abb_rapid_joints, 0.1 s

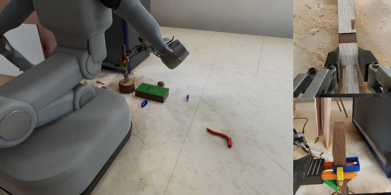R joints -49 47 -2 90 32 3 -59, 418 -34 347, 12 96 -26, 99 -12 2, 101. L joints -81 50 146 -64 -17 -22 40, 202 428 27, 58 -42 -70, -58 -81 1, 24. Camera -670 -640 755, 76 33 -56, 40 -92 0
T_ROB_R: MoveAbsJ [-48.8,46.5,-2.0,90.0,31.5,3.2,-59.3], vmax, fine, tool0;
T_ROB_R: g_MoveTo 100.8;
T_ROB_L: MoveAbsJ [-81.0,49.5,145.5,-64.4,-17.3,-21.8,39.6], vmax, fine, tool0;
T_ROB_L: g_MoveTo 24.1;

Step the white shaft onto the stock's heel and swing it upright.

T_ROB_R: g_MoveTo 101.2;
T_ROB_L: MoveAbsJ [-76.8,48.2,143.0,-69.9,-18.8,-19.8,39.1], vmax, fine, tool0;
T_ROB_L: g_MoveTo 0.0;
